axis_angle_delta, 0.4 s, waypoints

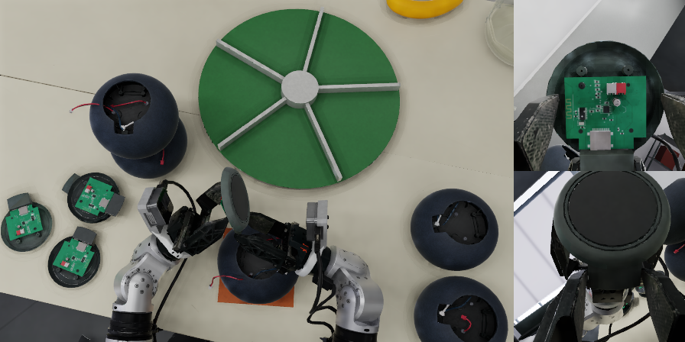R 280 25 170, 15 95 28, 82 4 -57, 38. L 300 53 208, 48 -61 63, -82 -7 56, 75. Camera 140 -23 842, 32 7 -95, 21 -98 0

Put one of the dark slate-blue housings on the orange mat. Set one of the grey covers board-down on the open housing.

right position: -0.1 -0.2 0.1; rotation: 0.54 -0.54 0.65 0.8; gripper: 2.0
left position: -0.1 0.2 -0.2; rotation: -0.04 0.90 -0.42 0.3; gripper: 7.6
